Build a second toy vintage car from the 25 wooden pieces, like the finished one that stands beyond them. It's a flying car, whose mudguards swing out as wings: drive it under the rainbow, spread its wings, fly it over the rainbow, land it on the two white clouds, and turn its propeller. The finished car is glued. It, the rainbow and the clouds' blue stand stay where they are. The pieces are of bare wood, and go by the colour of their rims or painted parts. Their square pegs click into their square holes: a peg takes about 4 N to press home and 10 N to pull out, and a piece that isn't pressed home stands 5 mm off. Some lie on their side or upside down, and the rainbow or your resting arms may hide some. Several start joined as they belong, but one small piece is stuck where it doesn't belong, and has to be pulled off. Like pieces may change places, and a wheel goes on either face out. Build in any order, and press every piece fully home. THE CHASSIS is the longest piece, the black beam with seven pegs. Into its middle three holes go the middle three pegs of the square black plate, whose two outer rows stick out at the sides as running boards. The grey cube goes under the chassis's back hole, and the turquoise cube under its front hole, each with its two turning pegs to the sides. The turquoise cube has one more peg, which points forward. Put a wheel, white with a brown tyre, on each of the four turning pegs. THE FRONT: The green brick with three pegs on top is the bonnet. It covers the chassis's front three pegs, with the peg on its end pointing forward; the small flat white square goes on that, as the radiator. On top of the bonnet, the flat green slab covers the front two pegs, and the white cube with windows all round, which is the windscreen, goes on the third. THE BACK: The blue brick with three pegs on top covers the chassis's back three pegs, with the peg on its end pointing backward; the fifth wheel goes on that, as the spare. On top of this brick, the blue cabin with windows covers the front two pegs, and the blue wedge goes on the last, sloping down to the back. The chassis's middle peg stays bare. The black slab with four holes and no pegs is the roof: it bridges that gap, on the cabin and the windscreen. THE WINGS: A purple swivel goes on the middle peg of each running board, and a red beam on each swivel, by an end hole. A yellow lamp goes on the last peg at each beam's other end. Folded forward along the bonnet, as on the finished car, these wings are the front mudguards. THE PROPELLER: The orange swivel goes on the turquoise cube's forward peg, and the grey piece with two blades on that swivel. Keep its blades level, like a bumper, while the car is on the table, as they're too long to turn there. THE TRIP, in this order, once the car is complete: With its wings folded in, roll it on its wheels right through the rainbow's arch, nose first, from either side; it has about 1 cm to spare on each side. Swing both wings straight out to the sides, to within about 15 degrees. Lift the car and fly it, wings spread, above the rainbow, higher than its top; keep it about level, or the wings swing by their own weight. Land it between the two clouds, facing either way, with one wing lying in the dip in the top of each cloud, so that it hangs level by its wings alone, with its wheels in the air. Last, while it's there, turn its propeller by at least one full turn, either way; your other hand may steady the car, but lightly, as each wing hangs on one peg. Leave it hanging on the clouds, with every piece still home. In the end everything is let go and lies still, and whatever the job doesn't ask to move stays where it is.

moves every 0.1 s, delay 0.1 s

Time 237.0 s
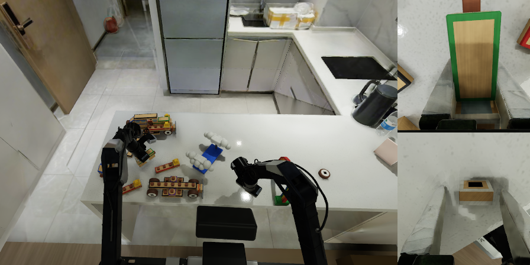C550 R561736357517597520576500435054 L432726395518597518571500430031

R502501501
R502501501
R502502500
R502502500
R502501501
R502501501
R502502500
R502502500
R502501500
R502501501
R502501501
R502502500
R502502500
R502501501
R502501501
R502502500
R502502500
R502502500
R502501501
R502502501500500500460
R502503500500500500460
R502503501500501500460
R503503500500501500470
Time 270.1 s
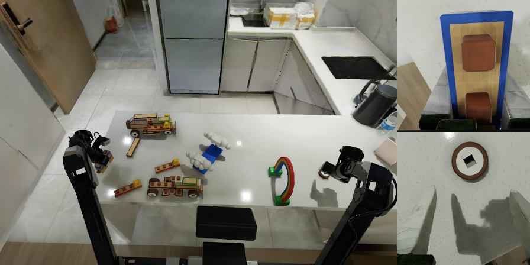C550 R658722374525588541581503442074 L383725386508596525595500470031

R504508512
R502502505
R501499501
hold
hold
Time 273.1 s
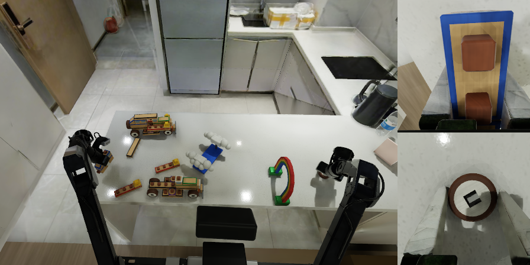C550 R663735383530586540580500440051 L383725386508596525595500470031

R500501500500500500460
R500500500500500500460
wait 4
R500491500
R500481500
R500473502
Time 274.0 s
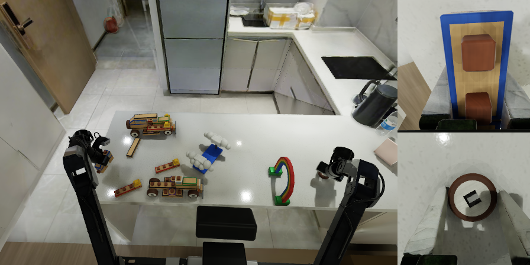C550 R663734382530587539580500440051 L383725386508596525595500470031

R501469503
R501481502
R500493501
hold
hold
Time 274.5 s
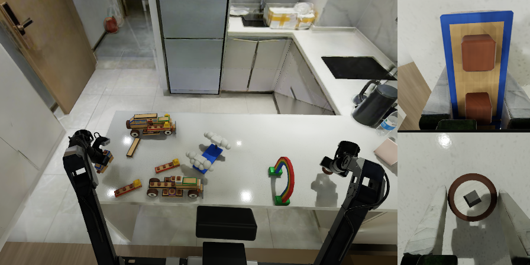C550 R663725383531586541580500440051 L383725386508596525595500470031

hold
R494489497501496502490 L509492493499496497490
R487477494502492503490 L518484486499493495490
R476460489504487505490 L534472477499488491490
R466450487506483506490 L547465473499484488490
R457447484506480507490 L557463469497482486490
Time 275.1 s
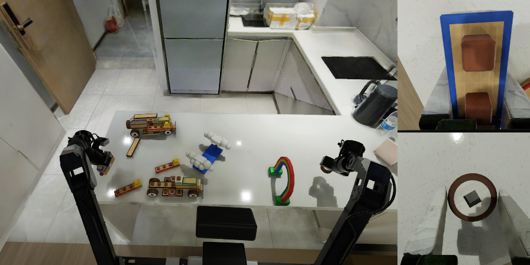C550 R655715381518586547588507453051 L391718379513596524598490486031

R452450482505479508490 L559464468496481485490
R447455481505479509490 L562467469494481485490
R444458482505479509490 L562469470492480485490
R439462482504478508490 L566472470489481484490
R438465482504478508490 L566474471488481484490
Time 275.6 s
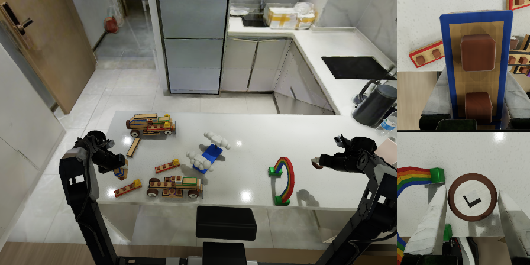C550 R633695373489582557597522487051 L417703365528593523592467523031

R435469482505478509490 L568478474486480485490
R435472482505479509490 L569480475484480486490
R433477482504479508490 L569484478483482487490
R432482482503479508490 L568487481482483488490
R430486482503479508490 L568492484480484489490
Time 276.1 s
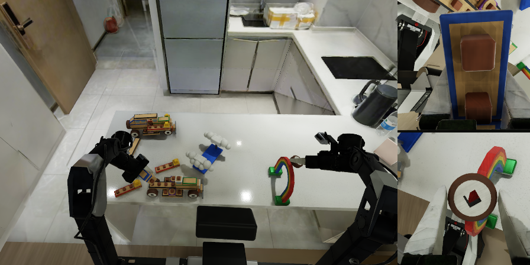C550 R597679365453572552588537529051 L453692352546588511559461571031

R430488481502479508490 L568495485479484490490
R429490481503480508490 L568498489478485492490
R428492482503480508490 L569502492477485493490
R427495481503480508490 L570506495476485495490
R427498482502481508490 L571508496475486497490
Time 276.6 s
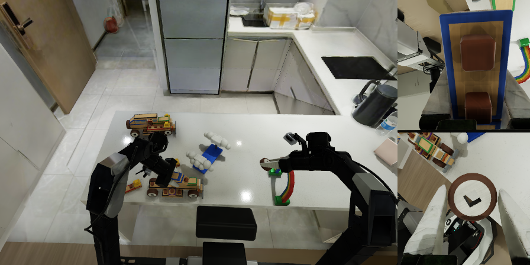C550 R563673358428561535567546558051 L486690344557582493524492597031

R430501482502482508490 L563510499478489498490
R432504483502482507490 L553512500481491499490
R441508485501486506490 L538511502485493500490
R449511488501489505490 L528510503490495500490
R466516490500493502490 L515505502495498500490
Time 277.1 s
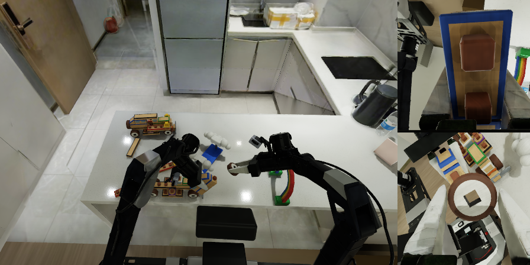C550 R531674352415550516543551575051 L511695344560576477503526596031

R478518492500497500490 L506502500
R490512495
R495505496
R498501499
hold
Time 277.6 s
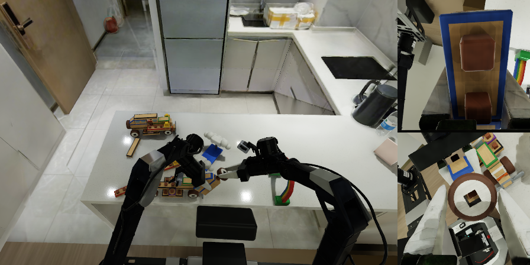C550 R524679349414549512540551576051 L514696344560576476502529596031

hold
hold
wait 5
R499504499499500501490
R498507497499500502490
R498508497
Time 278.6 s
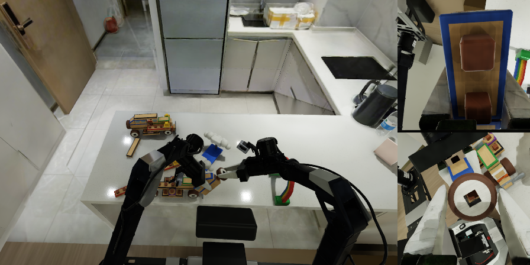C550 R523679349413548512539551576051 L514696344561576476503529596031

R499506498
R500503499
hold
hold
hold
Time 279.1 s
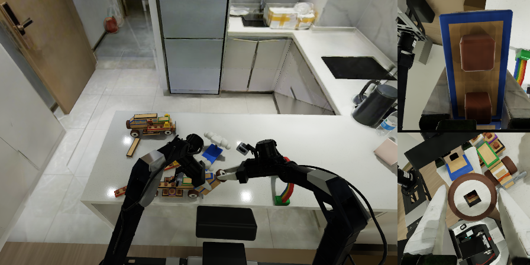C550 R523681349413548512539552576051 L514696344561576476503529596031

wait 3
R499501500
R498501500
R498502500
R497502500
R497502500
R497501500
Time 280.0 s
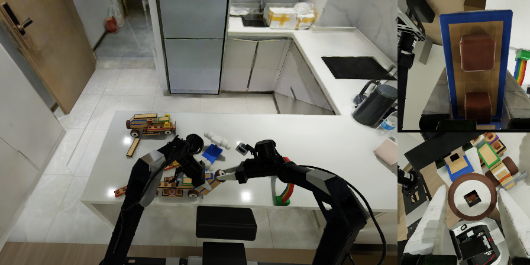C550 R522681349413547512538552576051 L514696344561576476503529596031

R497501501
R497501501
R496502500
R496503500
R499501499
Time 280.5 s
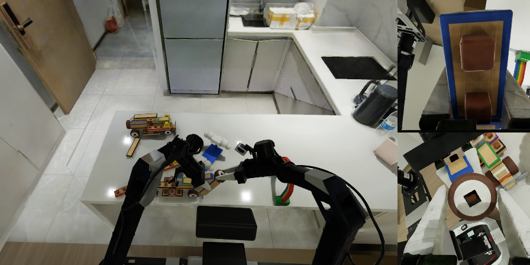C550 R521682349413548512539552576051 L513696344560576475502529596031

R502498499 L502498499
R502499500 L502499499
L502498500
L501499500
hold
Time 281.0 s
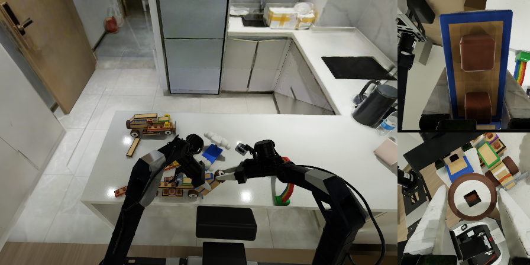C550 R522682349413548512539552576051 L514696344560576475502529596031

R498503499497503499490
R497505497493505499490
R498504497498501500490
R500503498503496501490
R501503499504494501490
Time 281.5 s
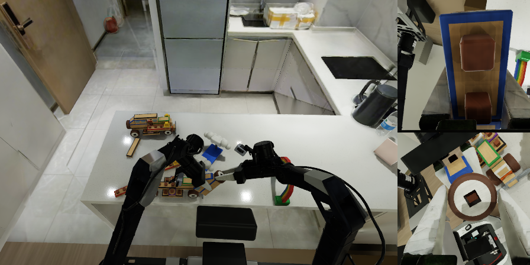C550 R521683349413548513541556572051 L514696344560576475502530596031

R501503500504494501490
R500502499501499500490
R498501498496504498490 L499498499
R498501498494506497490 L500498500
R498500499495507497490
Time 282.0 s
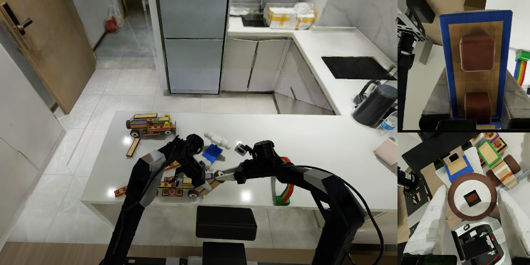C550 R521683349413548512540555573051 L514696344560576475503529596031

R499501498495507497490
R500502498493508497490
R502504500496504499490 L501501502
R503505500501498500490 L501501502
R501504502504496501490
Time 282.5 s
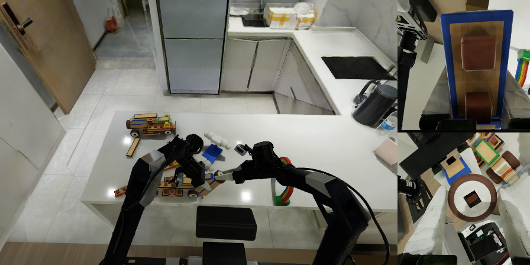C550 R521682348415551516547558567051 L514696343561575474503531595031

R498501503504496502490
R499502502502498501490
R499502502
hold
hold
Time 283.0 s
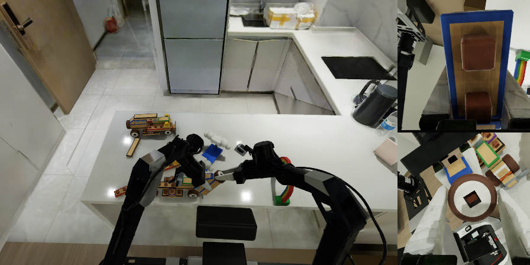C550 R521683349414548514543555572051 L514696344560576475503529596031

R500502501
hold
R498506498498501499490 L502496501501500498490
R497511495496502497490 L505492502502500497490
R496518491494501496490 L509486503504501495490
R496524486492500495490 L512480504506502492490
R497527484491499495490 L514477505507502491490
R497530482489498494490 L517473506508502489490
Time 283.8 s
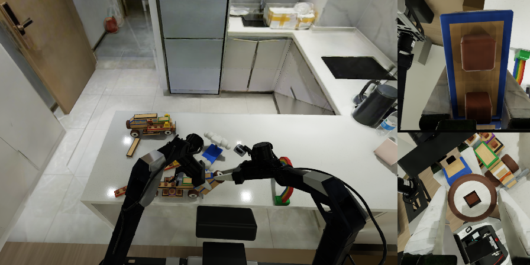C550 R520683349414549516545556570051 L514696345560576476502528596031

R497529482489498494490 L517474505507502489490
R497529482489498494490 L516474505507502489490
R498520488493499496490 L511482503505501493490
R499511493496500498490 L506491500502501496490
R499505497498500498490 L503496499500501498490
R500499500500501499490 L500501498499500501490
hold
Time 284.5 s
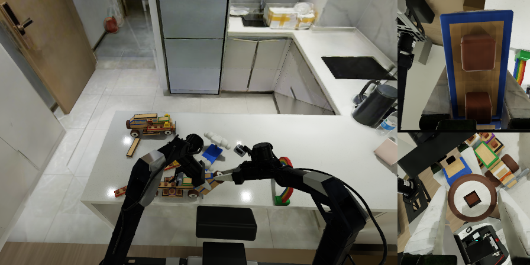C550 R520684349414549516545556570051 L514696344560576476502529596031

hold
hold
hold
hold
hold
hold
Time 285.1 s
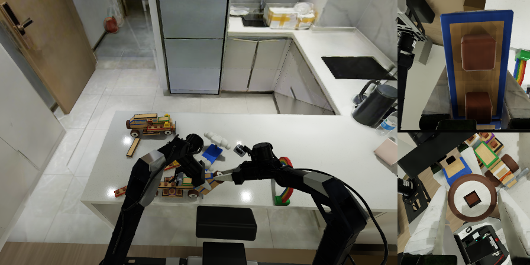C550 R520683349415549516545556570051 L514696344560576476502529596031

hold
R500501501499500500520
R500501501499500500520
R500501500500500500516
R500498500 L497501502
R500496500 L497501502
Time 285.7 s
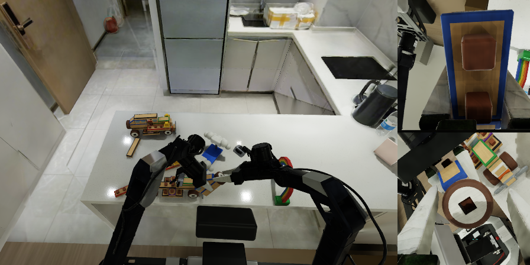C550 R520685349415551517547556569070 L515696343560576475503529596031

R500497500 L497501502
R500497500 L497501502
R511490498 L497501502
R522484496 L498501502
R527480498
R525481499
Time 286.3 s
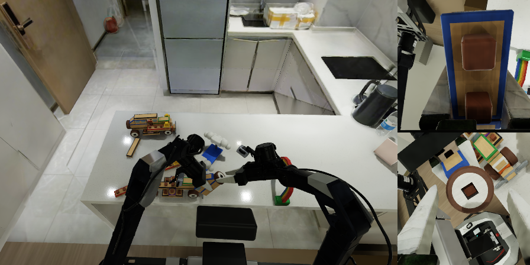C550 R525682347415551515546556569070 L514696343560576475503529596031

R514487500 L492496499505505499490
R506492501 L484491498511511498490
R502496501 L476485497517517498490
R502497501 L471484497521521498490
R502497501 L468486498523523498490
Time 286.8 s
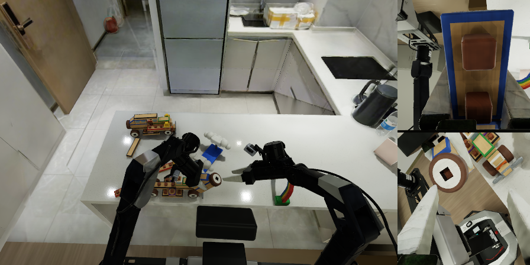C550 R529679347415551516547556568070 L510693343559577477520513597031

R502496501 L467488498523525498490
R501496501 L468491498522526499490
R501497501 L469493499522526500490
R501498500 L469495500522526500490
R501498500 L469496500521527501490
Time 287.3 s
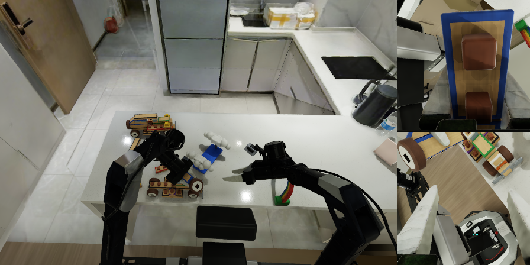C550 R529679347415551516546556569070 L493687343554583486567467566031

R501497501 L470499501520527502490
R501497501 L472500502520528502490
R501498500 L472503503519528502490
R501498500 L473505503518528503490
R501497501 L474508504517529503490
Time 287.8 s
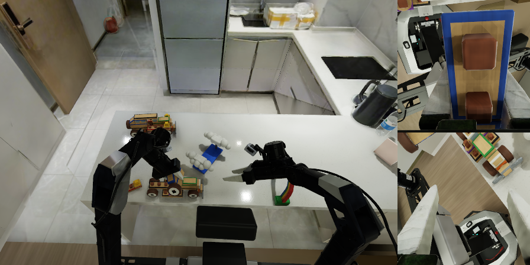C550 R529679347415551516546556569070 L481686345548587492587453511031

R501497501 L475510504517530503490
R501498500 L475513505517529504490
R501498500 L476514506516529504490
R500497501 L478516507515531505490
R500497501 L479518508514531505490
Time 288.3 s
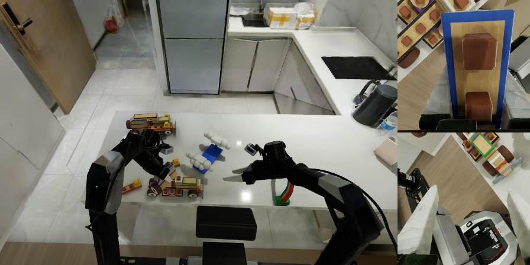C550 R529679347415551516546556569070 L468692348540592497573466441031

R501498500 L481522508513531505490
R501498500 L480525509513531506490
R501498500 L482527509511530506490
R501497501 L484527508509529505490
R500497501 L487528508507526505490
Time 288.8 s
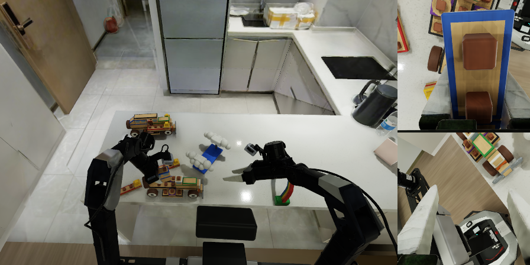C550 R529679347415550516546556569070 L459702354531595501526492404031

R500498501 L489528508506522505490
L494527506503513503490
L497527503500504501490
R500498500 L498518500
R500498500 L498508498
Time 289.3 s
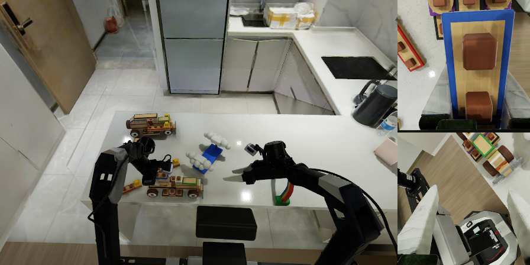C550 R529679347415550516546556569070 L456713357527596501499501400031

L499502499
hold
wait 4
L498503501
L498506503501499499490
L498507502
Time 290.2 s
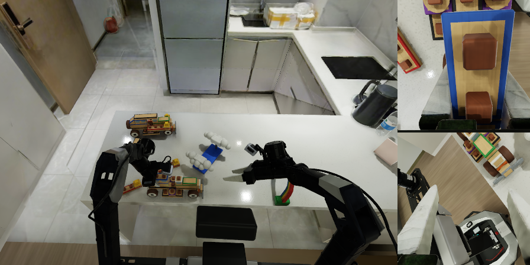C550 R529679347415550516546556569070 L456715357527596500499500400031

L499506499
L500503499
hold
hold
hold
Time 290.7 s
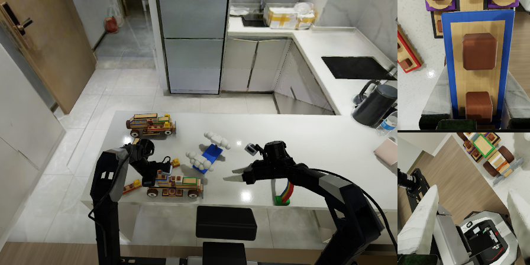C550 R529679347415550516546556569070 L455717358527596501500501400031

hold
L502502500
L503503501
L503503500
L502503500
L501503499
L501503500
L501503500
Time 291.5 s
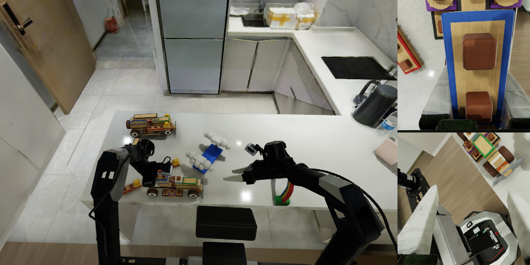C550 R529679347415550516546556569070 L455718358527596502501501400031

L501503501
L501503501
L501503501
L501503501
L501503501
L501503501
L501502501
L501502501
L501503501
L500499500
L500495500
L501496498
L503497496500502500490
L502498495
L502498496
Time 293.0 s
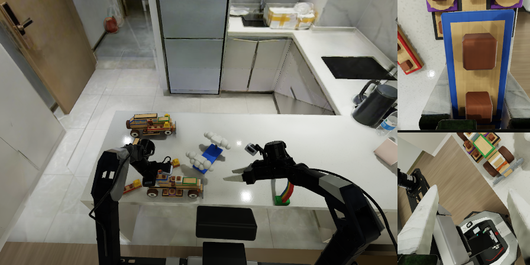C550 R529679347415550516546556569070 L455718358527596501500501400031

L501498497
L501497498
L501497498
L501497498
L501497498
L501497498
L501497498
L501497499
L501498500
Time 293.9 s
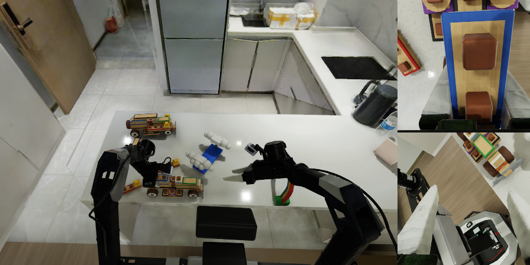C550 R529679347415550516546556569070 L455718357527596501499501400031

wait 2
L498500500500499500490
L497501500500498500490
L497502501
L498503501
L498503502
L498503503
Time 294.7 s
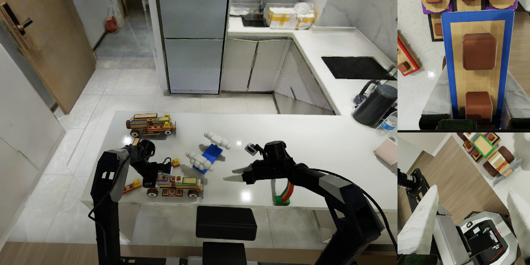C550 R529679347415550516546556569070 L456718357527596501500501400031

L498503503
L498504503
L499504503
L499504503
L500502501
L500500500
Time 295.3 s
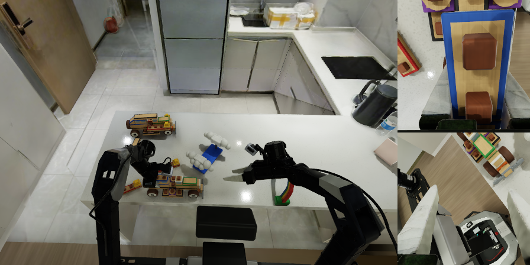C550 R529679347415550516546556569070 L455719358527596501500501400031

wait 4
L499505499499500500490
L499511497498500500490
L498516493496500501490
L496521490494500502490
L495523488492500503490
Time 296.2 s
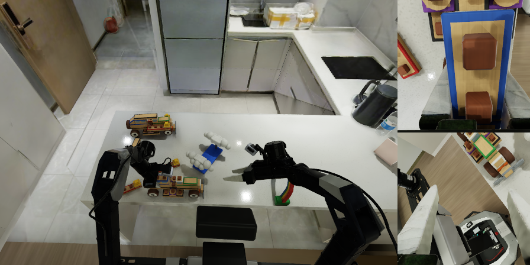C550 R529679347415550516546556569070 L456719358529596501500501400031

L494525486490500504490
L494523487491500504490
L494521487492500504490
L496514492495500502490
L498506497498500501490
L499501499499500501490
L500497502501500500490
L500497502
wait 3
L499499500500500500524
L499499500500500500524
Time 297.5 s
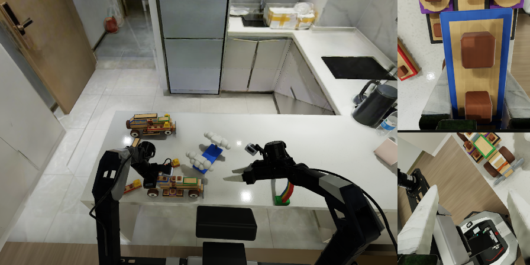C550 R529679347415550516546556569070 L456720358528596501500501400033

L499500500500500500520
L499501500
L499502500
L499502500
L499502499
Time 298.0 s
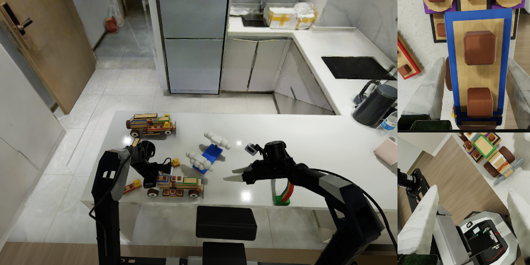C550 R529679347415550516546556569070 L456720358529596502500502400054

L496490498
L492477498
L493464501499494501500
L495458503498488501500
L498460504496480502500
L499464504494473504500
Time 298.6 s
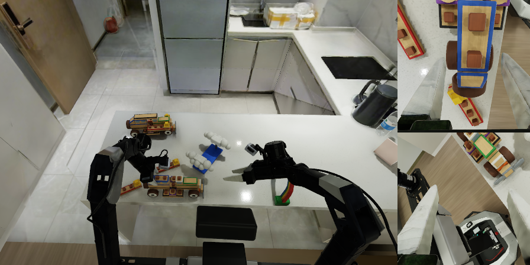C550 R529679347415550516546556569070 L454705358528596502514498401054

L497470504493470504500
L495475503493468504500
L488484502493467504500
L485492500493468504500
L479502499493467505500
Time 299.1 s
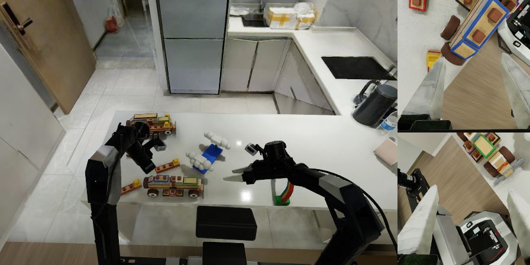C550 R529679347415550516546556569070 L450692359519598504567490427054

L474507498493466504500
L468516496494466504500
L464522494494466504500
L459530491494466504500
L456536490495466504500
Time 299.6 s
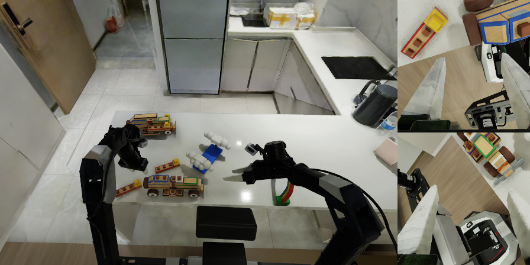C550 R529679347415550516546556569070 L436697358510599504598491482054

L453543489495467504500
L453547488495468504500
L459544489495474503500
L466541489495480502500
L475532492497487501500
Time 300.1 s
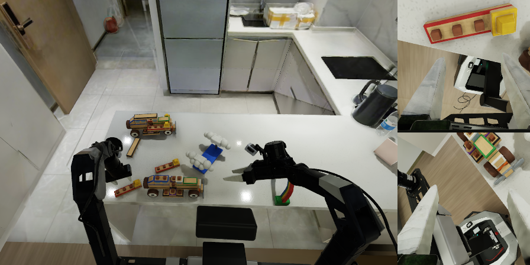C550 R529679347415550516546556569070 L415716355502600502594497535054

L481525493498491501500
L490514496498495501500
L497507497
L500504498
L500503498
